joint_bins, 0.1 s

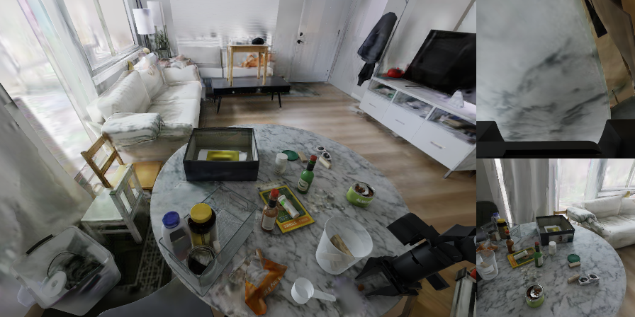R joints -15 87 37 -33 -24 108, 270 37 15, 22 36 -91, -85 53 1, 38. Camera 358 433 589, 58 -53 -62, -65 -76 3

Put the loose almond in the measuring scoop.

128 128 128 128 128 128 132
